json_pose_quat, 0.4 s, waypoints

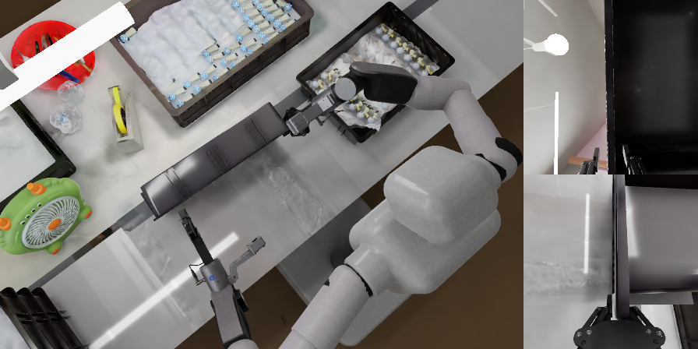R 427 24 179, 24 59 -77, 96 -5 26, 12. L 381 404 287, 96 -17 24, 24 -1 -97, 39. Camera 105 368 1387, 21 -16 -96, -62 -78 0
{"right": {"position": [0.427, 0.024, 0.179], "rotation": [0.128, -0.653, -0.676, -0.316], "gripper": 0.012}, "left": {"position": [0.381, 0.404, 0.287], "rotation": [0.515, -0.389, 0.477, -0.597], "gripper": 0.039}}

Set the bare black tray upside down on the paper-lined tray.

{"right": {"gripper": 0.000}, "left": {"position": [0.393, 0.522, 0.269], "rotation": [0.471, -0.427, 0.519, -0.571], "gripper": 0.040}}
